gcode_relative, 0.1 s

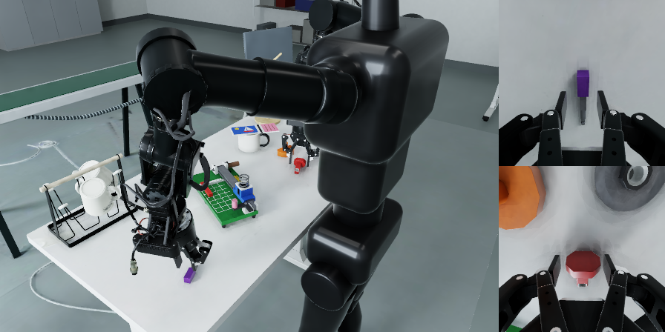R 282 -242 17, -5 17 -98, -95 -32 -1, 60. L 234 371 58, 8 -20 -98, 93 37 0, 37. Camera -257 801 704, 50 -69 -52, -81 -59 0

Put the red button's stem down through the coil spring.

T1 G91 G1 X-1.4 Y-0.2 Z0.1 A0.0 B0.0 C0.0 S55.6
T2 G91 G1 X0.0 Y0.0 Z0.0 A0.0 B0.0 C0.0 S35.7
